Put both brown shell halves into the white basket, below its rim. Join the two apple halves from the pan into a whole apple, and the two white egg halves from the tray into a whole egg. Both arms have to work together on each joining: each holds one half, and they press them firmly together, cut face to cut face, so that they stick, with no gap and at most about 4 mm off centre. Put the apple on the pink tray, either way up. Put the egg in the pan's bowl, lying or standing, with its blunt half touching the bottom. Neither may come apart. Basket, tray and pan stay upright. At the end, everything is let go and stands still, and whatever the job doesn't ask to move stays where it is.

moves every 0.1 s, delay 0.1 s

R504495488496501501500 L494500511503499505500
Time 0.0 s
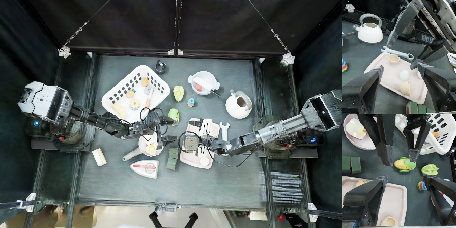C572 R518728308438565544510451587059 L514728307597520511516473405060

R509491476492502502500 L489499522505499510500
R511483458486503504500 L500499539507498515500
R510476447482504506500 L513502551508497518500
R494480444480508504500 L533505545508502519500
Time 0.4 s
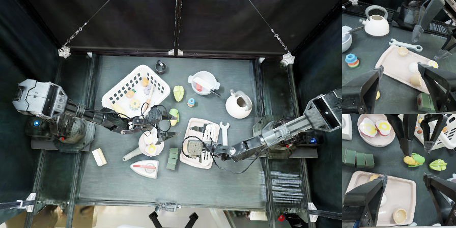C572 R522728298439569539512460591059 L512731314593534513519484403060

R479487446480512502500 L547507533507506519500
R461501461481518499500 L555511511507514519500
R450511472482522498500 L558509493505519517500
R446519492482526497500 L555511479504525515500
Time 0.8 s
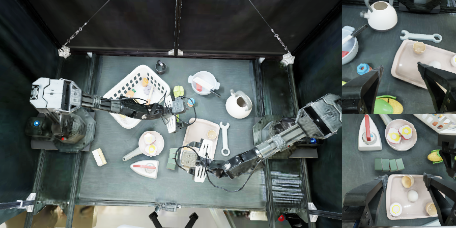C572 R515727281444577531526480594059 L527736323583556508510499401060

R446522510482530496500 L552514472504528514500
R452521522483530496500 L538523475501527515500
R459519527485528497500 L526529480500526516500
R473508518490518500500 L515519490500517510500
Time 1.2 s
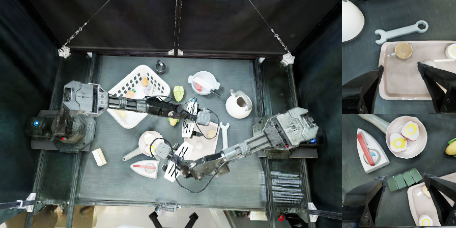C572 R499737283461586532555494583059 L541747313567573485474504404060

R485499509494509502500 L509505498499509504500
R491491502497503503500 L507492502
R493490500498501503500 L507488503
R494489500499501503500 L507486504499498497500
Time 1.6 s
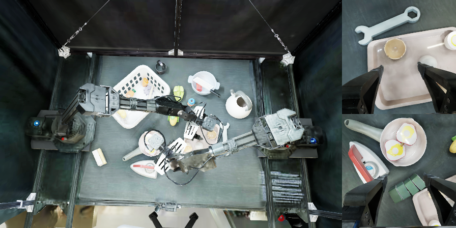C572 R495741286466589531564498577059 L542754310557579477461501408060

R495489501499501503500 L507486503499498497500
R494489501499501503500 L507485503499499497500
R496491501 L507485503499499497500
R497493501 L505488503
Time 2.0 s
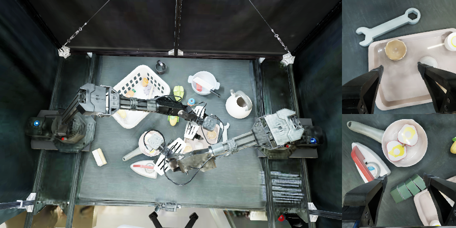C572 R494740286465589530564499577059 L543753311558578477461501408060

R498495502 L503491503
R499495501 L502493501
R499495502 L502494500
R500496501 L501494500
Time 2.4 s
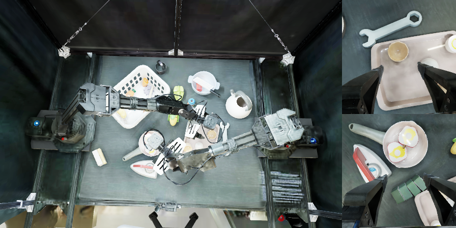C572 R493739286465589530565500576059 L544752311558578477462501407060

R500497500 L501496501
R500498500 L500496501
L500497501
hold
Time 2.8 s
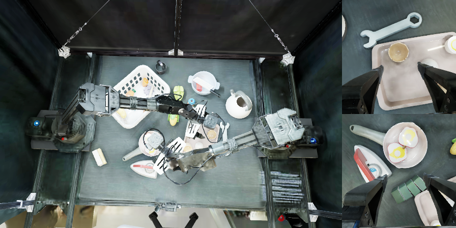C572 R493739286464588530565500576059 L544751312559577477462501407060

hold
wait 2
L505506499
L510512497
L515521495
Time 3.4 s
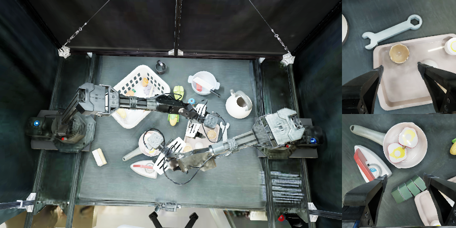C572 R493738286464588530565500576059 L545750312560577477462502407060

L517531492
L516530491
L514528489
L508521491
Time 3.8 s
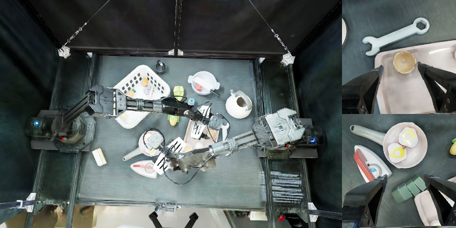C572 R493738286464588530565500576059 L551756311560576477463502407060

L505516493
L502513494
L500512494
L499511494
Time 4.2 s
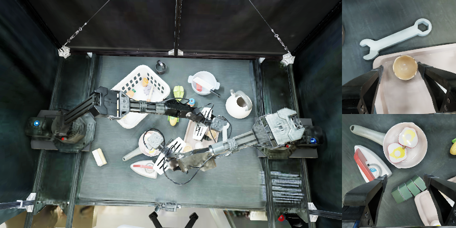C572 R493738286464588530565500576059 L553758311560576477463502407060

L499511494
L499511495
L499511494
L499507495
L500503496
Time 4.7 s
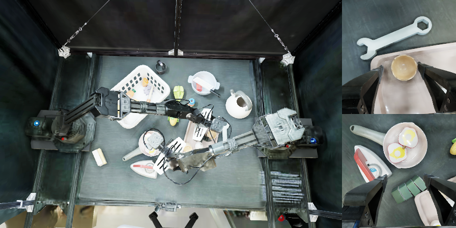C572 R493738286464588530565500576059 L553760310560577477463501407060

hold
hold
hold
hold
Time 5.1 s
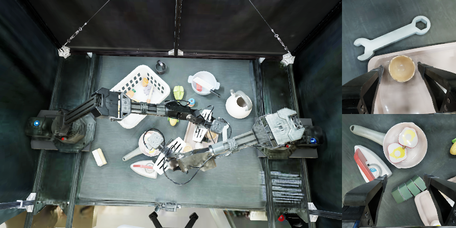C572 R493738286464588530565500576059 L553761309559577477462501407060

hold
L500500501500499500465
L500501501500499500465
L500500501500500500477
L499501500500500500486
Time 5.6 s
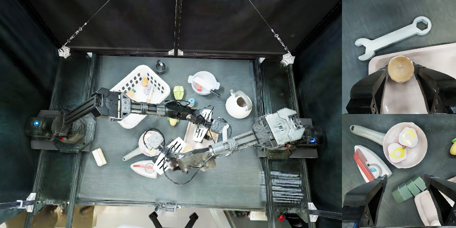C572 R493738286464588530565500576059 L553761309560577478463502407039

L499501499500500500486
L499500500500500500486
L499502500
L499502499
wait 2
L498501500
L498499500
L494493503
L489486504
L482475509499499500490
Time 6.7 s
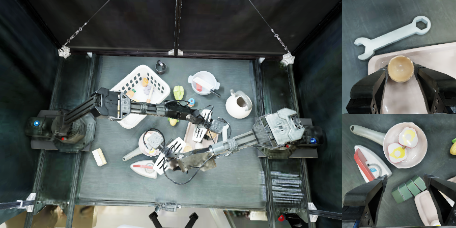C572 R493738286464588530565500576059 L552761309559577477463501407039

L479464514498498498490
L482452524495490492490
L485448532492483488490
L486447533489477485490
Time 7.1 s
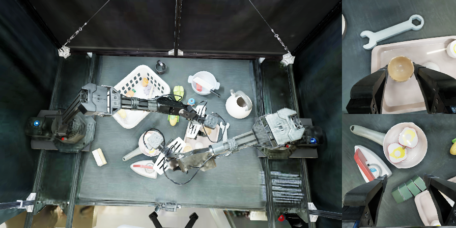C572 R493738286464588530565500576059 L546753311561576477465499406039

L485445530488474483490
L480449526489472483490
L476452522490471485490
L471462523491471488490
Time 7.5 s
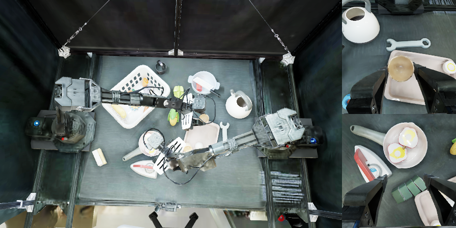C572 R493738286464588530565501576059 L540734322581558491496489401039

L468469520492472490490
L464478520493473492490
L462483522493473494490
L461488521495474496490
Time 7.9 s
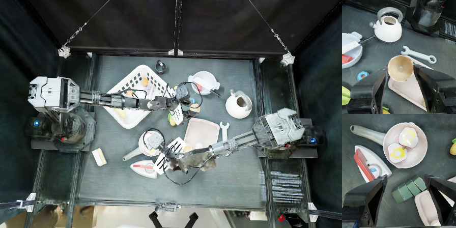C572 R493738286464588530565501576059 L530725329586550512526478406039

L460492518495473498490
L458496512494472499490
L457499510494471501490
L455500512493469503490
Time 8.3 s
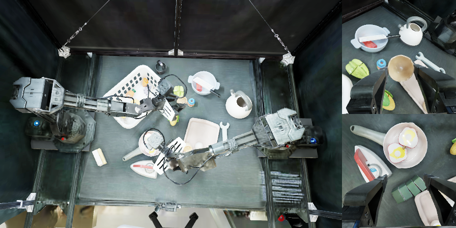C572 R493738286464588530565501576059 L515720336578548540558469425039

L453502515492468505490
L454503518491468506490
L456504520490468506490
L460502522489468507490
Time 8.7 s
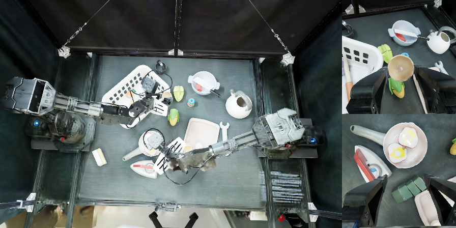C572 R493738286464588530565501576059 L500721341558556559581467452039

L462500522488468507490
L461501525486466508490
L461502526485464509490
L461507525483463511490
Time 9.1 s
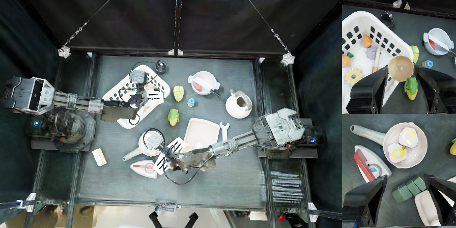C572 R493738286464588530565501576059 L483722349522572566596472499039

L462511524481463512490
L465523523480465513490
L468533523480467513490
L479545518487480509490
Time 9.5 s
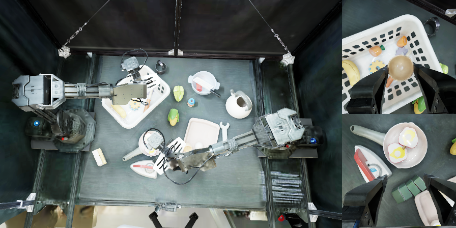C572 R493738286464588530565501576059 L471725356488585551591488540039

L489552514495491504490
L494556511
L494558510
L492549511
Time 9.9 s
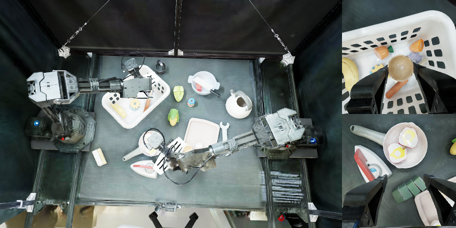C572 R493738286464588530565501576059 L466744360475589538583499556039

L492540510
L494527508
L495520507
L496513505
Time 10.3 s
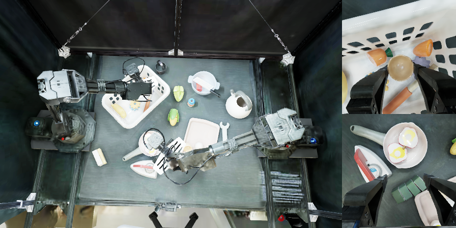C572 R493738286464588530565501576059 L465755362475589538583499556039

L496508505
L496505505
L496505505
L496505504
L495505504
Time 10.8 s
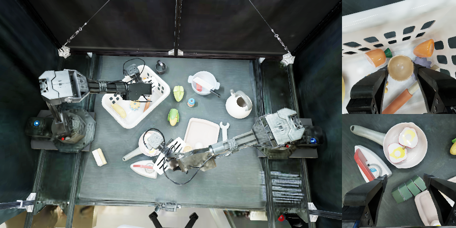C572 R493738286464588530565501576059 L464757362475589538583499556039

L497503504
L498502502
L499501501
hold
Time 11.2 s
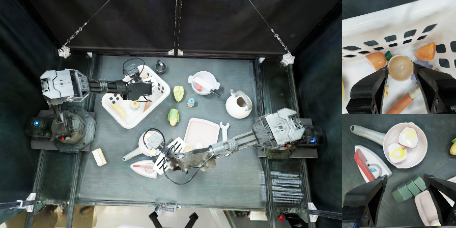C572 R493738286464588530565501576059 L464757363474588539583500556039

hold
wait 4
R489503511501509501500 L500500500500500500517
R478506522501518502500 L500500500500500500517
R468524534502529502500 L500500500500500500513
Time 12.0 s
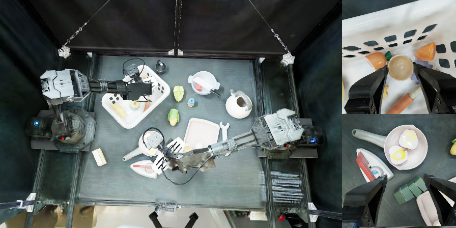C572 R492738286464588531567502574059 L464757363474588539583500556041

R464536542503536502500
R476539531504529500500 L500493499
R489536517504520498500 L501486498
R497522506503509498500 L503469495
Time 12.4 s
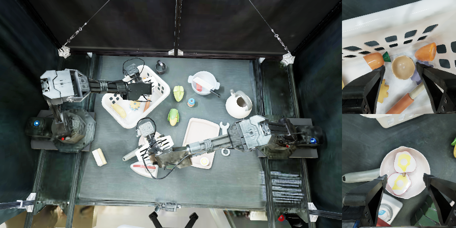C572 R481746298475586544590503544059 L463757363473588539583500556054

R500512501502503499500 L509453494
R500505500 L512440493
R500504499 L514435490
R500505499 L513441490
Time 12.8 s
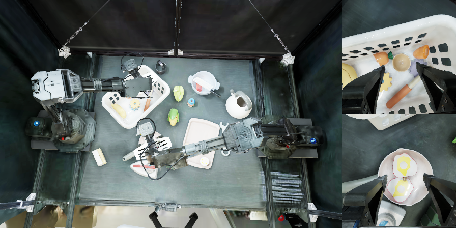C572 R480751300480586548593502537059 L463743362471588538582502557054

R501504499 L511449491
R501504498 L509468494
R500502499 L507482496
R500502499 L507490498
